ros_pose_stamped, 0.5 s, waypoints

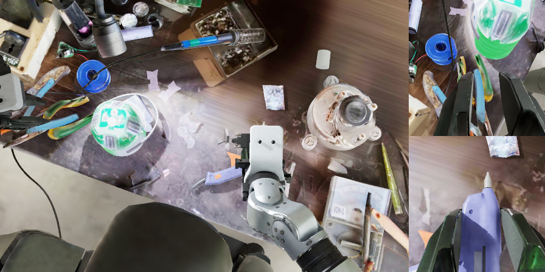R 271 -43 20, 60 23 -77, 35 -94 0, 33. L 175 292 115, 35 -64 -68, -85 -53 6, 23. Camera 111 -7 1017, 14 6 -99, 39 -92 0
right_pose: {position: {x: 0.2707, y: -0.0432, z: 0.0196}, orientation: {x: -0.925, y: -0.167, z: -0.337, w: 0.064}}
right_gripper: {position: 0.0331}
left_pose: {position: {x: 0.1754, y: 0.2922, z: 0.1154}, orientation: {x: 0.809, y: -0.433, z: 0.334, w: 0.218}}
left_gripper: {position: 0.0230}

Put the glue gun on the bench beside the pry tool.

right_pose: {position: {x: 0.2698, y: -0.0428, z: 0.0203}, orientation: {x: -0.924, y: -0.168, z: -0.337, w: 0.065}}
right_gripper: {position: 0.0443}
left_pose: {position: {x: 0.1772, y: 0.2930, z: 0.1174}, orientation: {x: 0.809, y: -0.430, z: 0.338, w: 0.214}}
left_gripper: {position: 0.0286}
